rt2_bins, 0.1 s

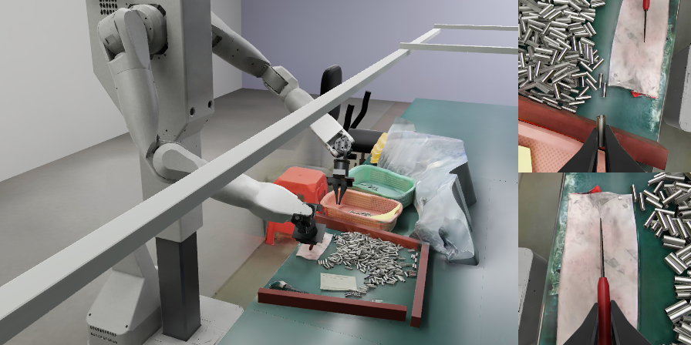R 557 5 47, -4 66 -75, 100 5 -1, 10. L 584 207 122, 10 -50 -86, -98 -20 0, 6. Base. Camera 1042 -1500 873, -39 85 -34, 91 42 0

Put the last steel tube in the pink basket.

0 128 131 127 125 127 127 255 134 139 130 132 128 132 255 128 128 128
